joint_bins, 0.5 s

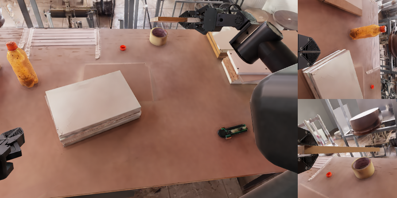R joints -36 -40 18 -79 -155 2 -40, 699 -310 242, 81 37 -45, -54 19 -82, 16. L joints 15 33 31 -141 30 71 -26, 431 339 191, 74 -27 -61, -35 -94 0, 0. Camera 76 189 728, 50 -33 -80, -42 -90 11

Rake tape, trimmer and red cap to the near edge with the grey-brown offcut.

96 140 138 178 131 150 126 0 128 128 128 128 128 128 128 0
